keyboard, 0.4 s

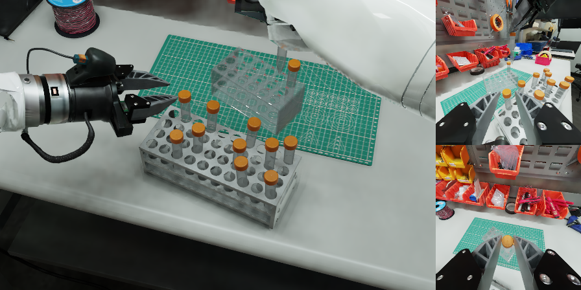R 99 512 615, 5 68 73, 100 0 -7, 20. L -83 619 559, 87 33 36, 38 1 -93, 26. Camera 765, 0 80 60, 100 0 0

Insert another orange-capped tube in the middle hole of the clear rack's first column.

R> d9 f36 w8 e5 x6 L> d1 f25 w1 e1
